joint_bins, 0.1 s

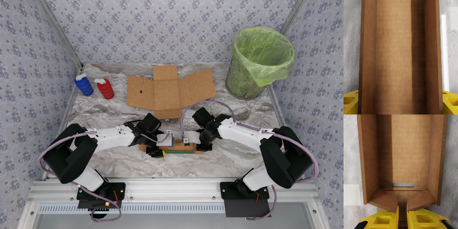R joints 36 87 46 -40 -12 -51, 193 -121 26, -1 25 -97, 100 -2 -1, 7. L joints -43 92 41 -16 22 44, 195 44 14, 2 -51 -86, -100 1 -3, 57. Camera -112 -1 853, 50 0 -87, 0 -100 -1

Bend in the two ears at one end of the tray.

128 130 130 128 127 128 16 128 128 128 128 128 128 125
